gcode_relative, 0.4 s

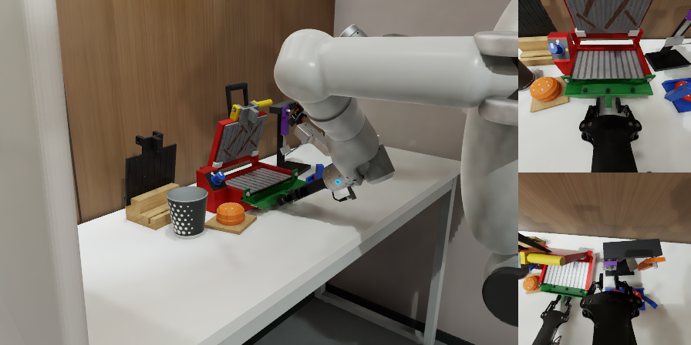R 634 -139 171, 61 13 -78, 14 -99 -5, 26. L 520 34 27, 84 1 -54, 0 -100 -1, 36. Camera -152 909 467, 62 -71 -32, -75 -66 0

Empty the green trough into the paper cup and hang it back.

T1 G91 G1 X-40.1 Y11.4 Z13.8 A13.9 B0.5 C-9.1 S26.0
T2 G91 G1 X-0.1 Y-0.2 Z0.1 A0.0 B0.0 C0.0 S36.0
